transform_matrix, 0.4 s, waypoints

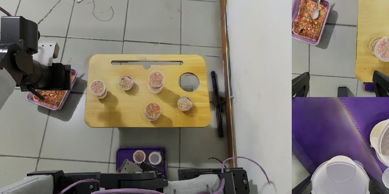R 16 -9 -174, 11 12 -99, 87 -49 3, 50. L 295 234 159, 25 1 -97, 1 -100 -1, 75. Camera 58 -12 717, 31 -2 -95, -3 -100 1
right matrix: 0.478 0.872 0.105 0.016 0.864 -0.488 0.121 -0.009 0.157 0.033 -0.987 -0.174; gripper: 0.050
left matrix: 0.969 0.006 0.245 0.295 0.004 -1.000 0.007 0.234 0.245 -0.006 -0.969 0.159; gripper: 0.075

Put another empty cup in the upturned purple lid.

right matrix: 0.492 0.864 0.109 0.017 0.858 -0.502 0.110 -0.012 0.149 0.039 -0.988 -0.163; gripper: 0.075
